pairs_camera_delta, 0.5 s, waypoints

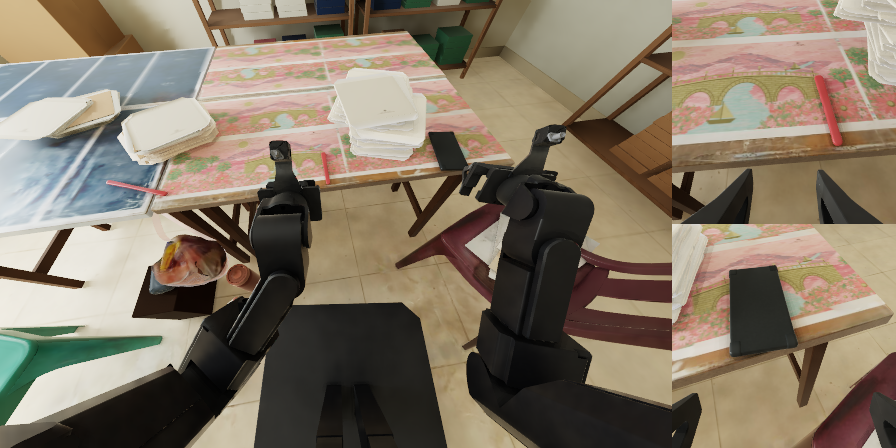R 343 -110 419, 17 -53 83, 98 16 -11, 99. L -81 -81 396, -5 -57 82, 100 -5 2, 37. Base. Camera 405, -1 -48 -88

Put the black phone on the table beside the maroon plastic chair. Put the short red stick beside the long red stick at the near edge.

R: position x=+0 y=+0 z=+0 rotation rx=-0.3 ry=-0.2 rz=-0.1 | L: position x=+0 y=-1 z=+0 rotation rx=+0.5 ry=-0.2 rz=+0.4 grip=-1 | base forward=+25 left=-5 turn_left=-0.4
